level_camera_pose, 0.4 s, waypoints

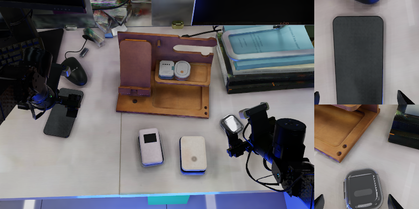R 229 796 377, -38 57 73, 90 4 43, 72. L -272 785 430, 4 97 26, 98 0 -18, 87. Camera 854, 1 87 49, 100 -1 0
R557699344462557573590504543072 L432696358504597526598500482087

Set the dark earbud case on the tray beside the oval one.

R560700341461558572588500548073 L432696358504597526598500482088
